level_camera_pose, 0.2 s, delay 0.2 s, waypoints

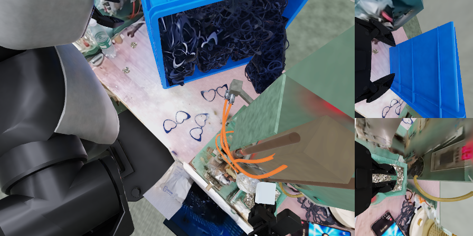R 339 776 -77, 44 71 56, 79 0 -62, 15. L -204 580 584, 80 56 23, 25 3 -97, 92. Camera 858, 0 96 27, 100 0 0
R585694231544571556579500438015 L449645396580556523525503403092

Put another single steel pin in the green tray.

R577687223544571556579500438016
